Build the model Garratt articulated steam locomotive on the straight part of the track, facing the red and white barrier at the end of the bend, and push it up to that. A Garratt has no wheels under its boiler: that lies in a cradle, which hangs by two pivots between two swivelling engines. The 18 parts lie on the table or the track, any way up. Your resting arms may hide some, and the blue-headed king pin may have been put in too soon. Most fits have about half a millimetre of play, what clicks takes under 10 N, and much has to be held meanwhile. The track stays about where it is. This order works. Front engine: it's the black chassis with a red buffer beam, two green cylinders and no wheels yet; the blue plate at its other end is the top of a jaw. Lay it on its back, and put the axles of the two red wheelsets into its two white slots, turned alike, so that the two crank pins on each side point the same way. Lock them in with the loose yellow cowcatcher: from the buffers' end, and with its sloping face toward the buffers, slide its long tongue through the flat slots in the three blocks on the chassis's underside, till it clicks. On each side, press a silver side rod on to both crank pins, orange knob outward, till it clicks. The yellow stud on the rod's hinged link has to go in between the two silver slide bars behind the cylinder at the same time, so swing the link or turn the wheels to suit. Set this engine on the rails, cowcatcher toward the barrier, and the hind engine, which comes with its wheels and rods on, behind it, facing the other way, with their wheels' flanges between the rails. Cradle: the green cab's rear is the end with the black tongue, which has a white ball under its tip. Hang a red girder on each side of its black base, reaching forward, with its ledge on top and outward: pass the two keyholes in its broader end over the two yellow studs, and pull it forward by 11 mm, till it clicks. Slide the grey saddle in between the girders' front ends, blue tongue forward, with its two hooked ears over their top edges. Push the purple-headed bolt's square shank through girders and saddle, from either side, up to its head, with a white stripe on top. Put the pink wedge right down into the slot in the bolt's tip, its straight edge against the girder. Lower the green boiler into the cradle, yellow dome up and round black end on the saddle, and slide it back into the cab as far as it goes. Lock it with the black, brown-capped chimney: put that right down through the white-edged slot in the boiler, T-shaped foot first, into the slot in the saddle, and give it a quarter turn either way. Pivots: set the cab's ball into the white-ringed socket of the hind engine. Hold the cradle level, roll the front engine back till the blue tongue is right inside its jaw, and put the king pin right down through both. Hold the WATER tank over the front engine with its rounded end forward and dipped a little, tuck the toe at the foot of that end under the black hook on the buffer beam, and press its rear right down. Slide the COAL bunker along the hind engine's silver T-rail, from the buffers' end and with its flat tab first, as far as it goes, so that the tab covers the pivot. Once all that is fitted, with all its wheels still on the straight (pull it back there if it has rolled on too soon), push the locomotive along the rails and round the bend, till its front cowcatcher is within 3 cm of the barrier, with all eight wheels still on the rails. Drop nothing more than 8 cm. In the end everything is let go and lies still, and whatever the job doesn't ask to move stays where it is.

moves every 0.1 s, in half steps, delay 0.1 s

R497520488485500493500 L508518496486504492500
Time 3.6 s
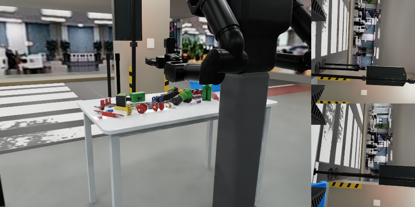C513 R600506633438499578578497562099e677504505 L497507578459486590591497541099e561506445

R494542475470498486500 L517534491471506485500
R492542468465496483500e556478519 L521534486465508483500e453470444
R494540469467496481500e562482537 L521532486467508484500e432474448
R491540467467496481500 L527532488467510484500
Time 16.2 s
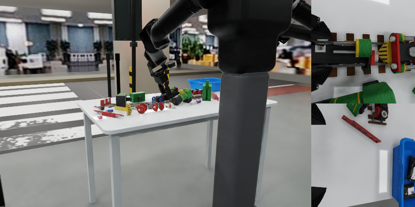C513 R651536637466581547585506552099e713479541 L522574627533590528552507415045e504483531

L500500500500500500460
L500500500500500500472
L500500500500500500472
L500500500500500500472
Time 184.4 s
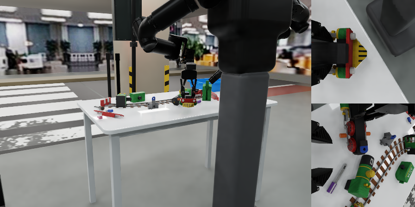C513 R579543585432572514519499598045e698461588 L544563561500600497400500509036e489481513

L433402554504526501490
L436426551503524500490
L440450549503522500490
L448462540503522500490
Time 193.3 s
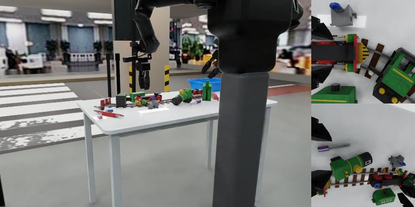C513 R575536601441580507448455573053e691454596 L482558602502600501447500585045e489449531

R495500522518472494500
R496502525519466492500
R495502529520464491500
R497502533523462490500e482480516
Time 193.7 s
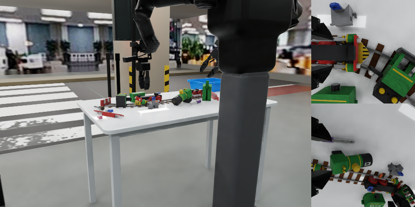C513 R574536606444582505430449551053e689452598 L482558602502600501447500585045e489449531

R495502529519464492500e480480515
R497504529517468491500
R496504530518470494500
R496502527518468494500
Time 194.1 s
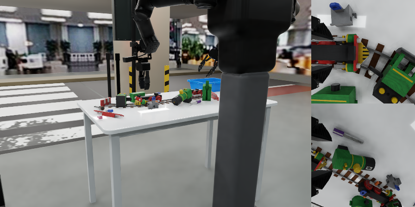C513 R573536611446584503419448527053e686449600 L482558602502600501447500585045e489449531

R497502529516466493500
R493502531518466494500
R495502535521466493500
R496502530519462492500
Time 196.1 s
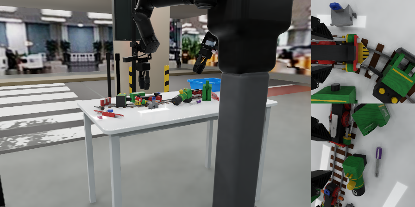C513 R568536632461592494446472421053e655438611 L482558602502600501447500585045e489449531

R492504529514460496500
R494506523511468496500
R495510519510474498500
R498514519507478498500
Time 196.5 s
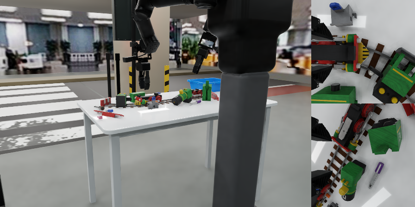C513 R567537638465593492470481407053e647436611 L482558602502600501447500585045e489449531

R496520517507474498500
R495524522508472499500
R495530522508464499500
R496536525510458498500
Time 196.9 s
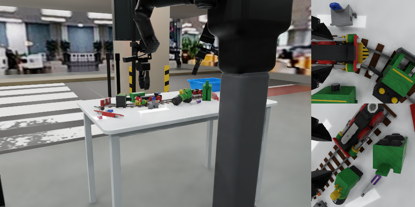C513 R565541642467594491490487401053e642437611 L482558602502600501447500585045e489449531

R498538524508460496500
R498536524507464498500
R498534524507466498500
R500532523507466498500
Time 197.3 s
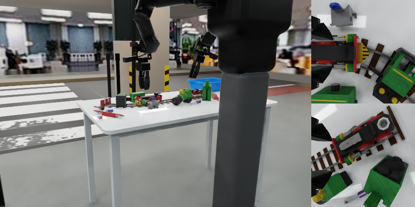C513 R564548648472595488523494403053e635441611 L482558602502600501447500585045e489449531

R497530523508466499500
R498532524508466499500
R498532522507466498500
R500532523507468498500
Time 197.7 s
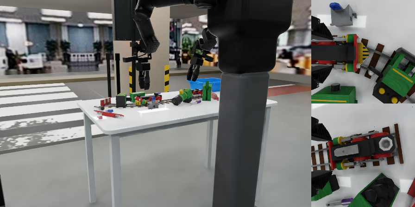C513 R563553652476596486545499410053e630445610 L482558602502600501447500585045e489449531

R500520516504482498500
R502510507
hold
hold
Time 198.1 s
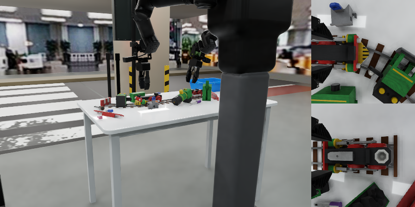C513 R563555654478597486554500416053e626451608 L482558602502600501447500585045e489449531

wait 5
R494526495
R489546491
R493542489
R495532496
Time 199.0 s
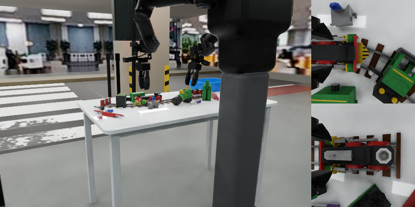C513 R562561653478597486555500416053e624455607 L482558602502600501447500585045e489449531

R493528499
R495524496
R496520499
R496516502
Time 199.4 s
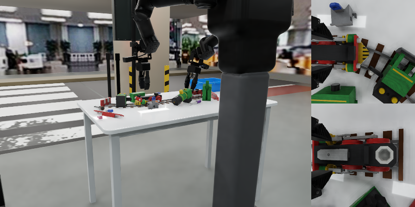C513 R561567652478597486554500416053e621460605 L482558602502600501447500585045e489449531

R495516496
R498510499
R497510498
R496512499
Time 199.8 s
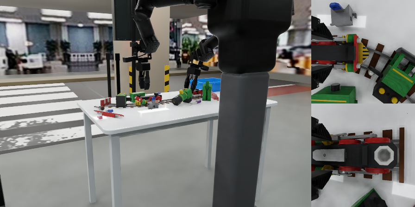C513 R560569652478597486554500416053e620463603 L482558602502600501447500585045e489449531

R496514499e493528487
R497510500
R494504498
hold
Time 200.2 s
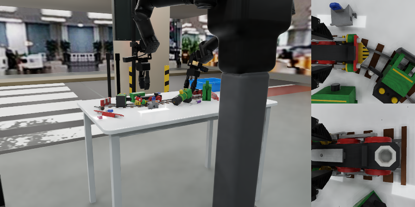C513 R559572651478597486555500416053e619467602 L482558602502600501447500585045e489449531

hold
hold
R498500499499500502460
R498500499499500502460
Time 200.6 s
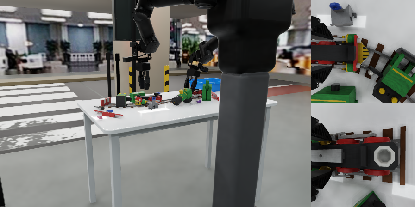C513 R559572652478597486554500416049e619467601 L482558602502600501447500585045e489449531

R500500500500500500460
R500500500500500500466
R498500499500500500466
R498500499500500500466
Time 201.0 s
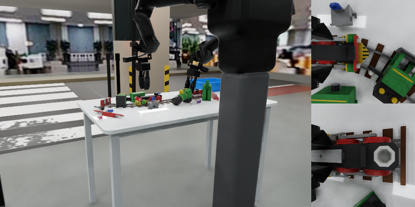C513 R559572651478596486554500416036e620465602 L482558602502600501447500585045e489449531

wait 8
R500468500
R501436498500502500490
R502402497503512500490
R501388493506522499490
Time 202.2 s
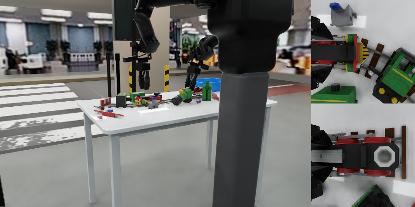C513 R561562651478597487550500413036e625455606 L482558602502600501447500585045e489449531

R499376482504528498490
R499372479507530498490
R498380483508530499490
R498390486507528501490
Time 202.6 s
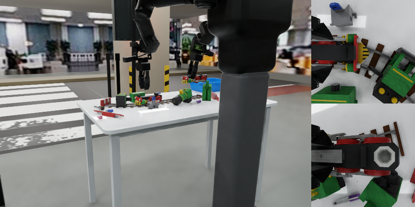C513 R562539647479598496528502404036e633435610 L482558602502600501447500585045e489449531

R501414483507532501490
R501428483509536502490e513452493
R502446478509538502490e512468494
R504454485510540503490
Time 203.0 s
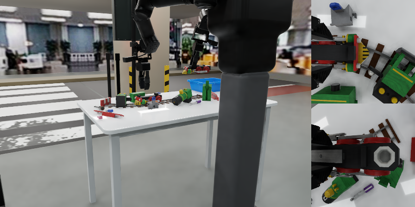C513 R563527642480598505506506400036e637427609 L482558602502600501447500585045e489449531

R505466484509540505490
R502474481508538506490
R505484481508536506490
R507488482508536506490
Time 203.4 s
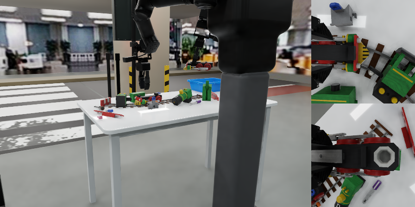C513 R565521638481597517476512404036e641426610 L482558602502600501447500585045e489449531

R506494487508536506490
R504496488505536507490
R508500496502536507490
R507498503501538506490
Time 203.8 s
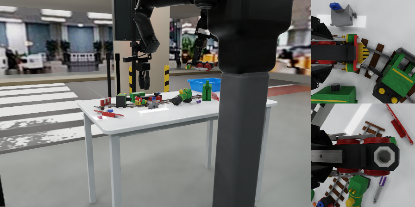C513 R566520634483595526451515414036e646428610 L482558602502600501447500585045e489449531

R508498512499540504490e510498500
R506498518496542505490
R507496526496542505490
R505496529496540505490
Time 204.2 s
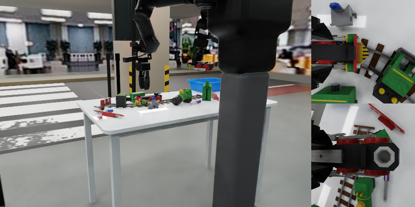C513 R568521635488595528428511431036e648428610 L482558602502600501447500585045e489449531

R507498529495540503490
R507498529495540503490
R507496529495542503490
R506496528496542505490
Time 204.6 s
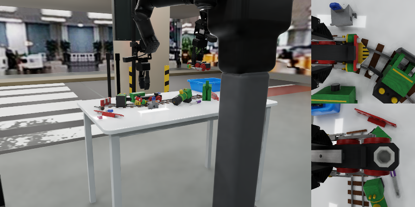C513 R569521640494596526411507454036e648430611 L482558602502600501447500585045e489449531

R502496520499524504490
R500496510500506503490
R499494507
R499494507
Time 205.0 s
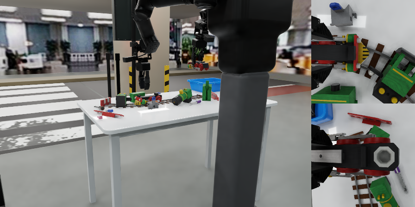C513 R570521642496597525406505466036e649431611 L482558602502600501447500585045e489449531

R499494507
R497494507
R498496506
R499498504
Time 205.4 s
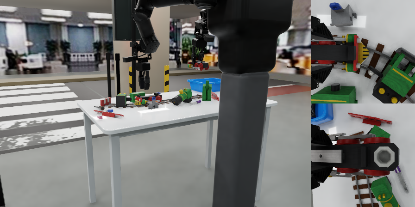C513 R570521643496597525406505467036e649431611 L482558602502600501447500585045e489449531

hold
hold
R502500510498518499490
R505500517497536500490
R505508519496540502490
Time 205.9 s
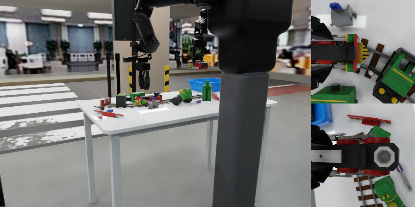C513 R570520645499597525402504480036e649432611 L482558602502600501447500585045e489449531

R506514518496538502490
R506520518497538500490
R505524517497538500490
R504534514497538500490
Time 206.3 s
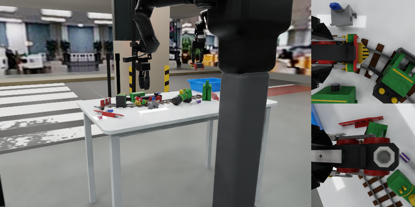C513 R571523649504597523400503505036e647435611 L482558602502600501447500585045e489449531

R506540515500538500490
R506548515500540500490
R507552516498542499490
R507556516498540499490
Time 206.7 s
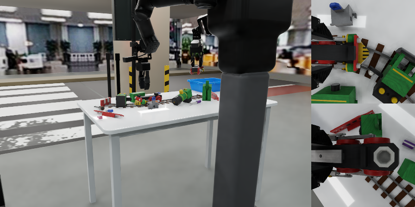C513 R573531653509597521406502534036e643440611 L482558602502600501447500585045e489449531

R506556518500538500490
R505562517500536500490
R504564514501536498490
R506570515504538498490
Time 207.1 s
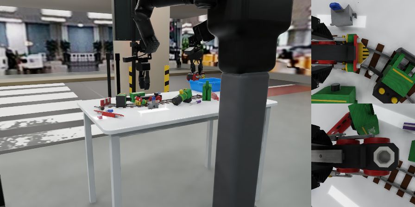C513 R574544658516597518421501562036e634450610 L482558602502600501447500585045e489449531

R505574517504538498490
R512578520501538498490
R518580525501538498490
R535566530501526498490
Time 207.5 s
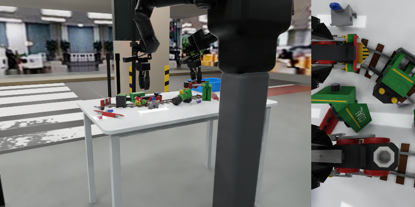C513 R575557661520597515438500579036e626459606 L482558602502600501447500585045e489449531

R544550528501512498490
R538530523
R527520514
R514512508
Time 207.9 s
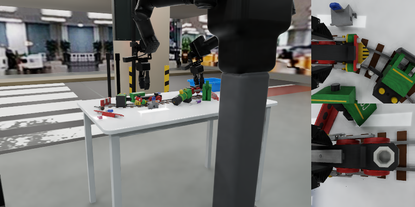C513 R582566666522597514445500584036e622466603 L482558602502600501447500585045e489449531

R509506505
hold
hold
hold
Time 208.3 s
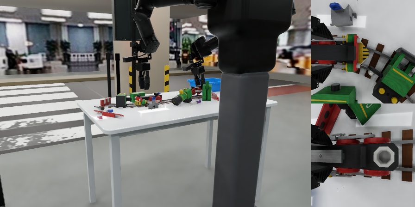C513 R584567667522596514446500584036e622467603 L482558602502600501447500585045e489449531

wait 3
R498508499
R497516498500500503490
R500512497
R501510498
R501512498
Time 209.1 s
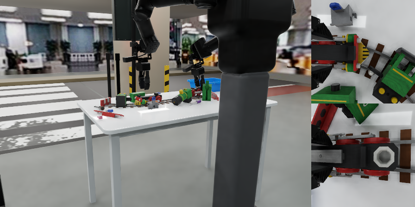C513 R583569667521597515445499584036e622468602 L482558602502600501447500585045e489449531

R500512497
R497506498
hold
R498504499
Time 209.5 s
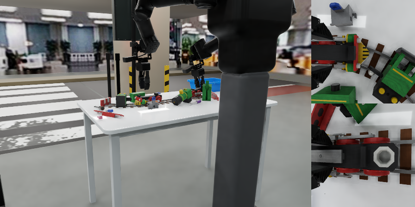C513 R583571667521597515445499584036e621469601 L482558602502600501447500585045e489449531

R500508500
R498508499
R500508500
R500504500
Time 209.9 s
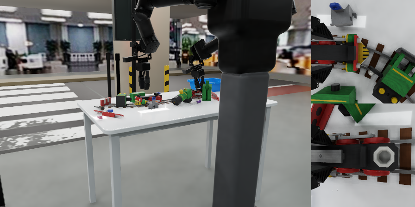C513 R583572667521597515445499584036e620470601 L482558602502600501447500585045e489449531

hold
R500504497
R500504497
R501504498
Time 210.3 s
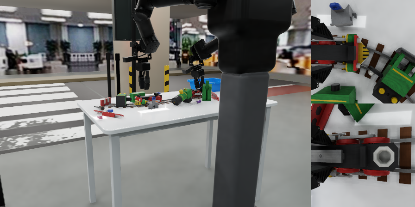C513 R583572667521597515445499584036e619470600 L482558602502600501447500585045e489449531

hold
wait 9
R500504497499500502514
R500504497499500502511
R501502498500500500509
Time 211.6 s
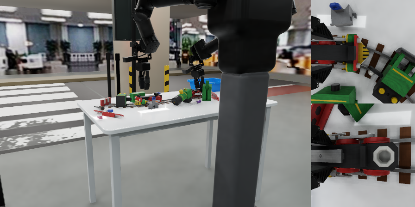C513 R583572667520597515445499584042e619471600 L482558602502600501447500585045e489449531

hold
hold
hold
hold
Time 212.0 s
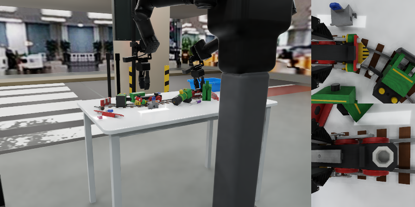C513 R583572667520597515445499584045e620470601 L482558602502600501447500585045e489449531

R494468495
R488434490
R478422492
R476430491
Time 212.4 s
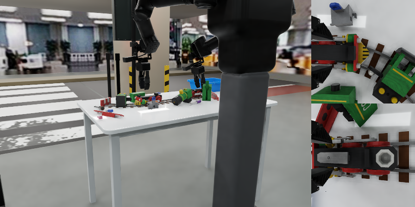C513 R582563665521597514446499584045e624465604 L482558602502600501447500585045e489449531

R487462494
R494486501
hold
hold
